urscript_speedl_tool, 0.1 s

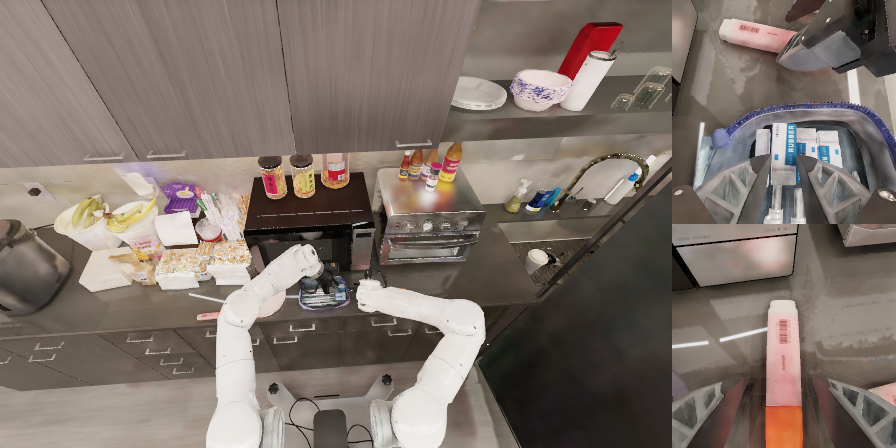R 123 1107 633, 6 82 57, 99 0 -10, 46. L 1 1093 626, 53 85 2, 10 -4 -99, 17. Camera 1129, -1 74 67, 100 1 0

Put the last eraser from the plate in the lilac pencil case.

speedl(in_tool([-0.007, -0.003, 0.019, 0.00, 0.00, 0.00]), a=5) # right
rq_move(119) # right
speedl(in_tool([0.000, 0.000, 0.000, 0.01, -0.04, 0.00]), a=5) # left
rq_move(149) # left
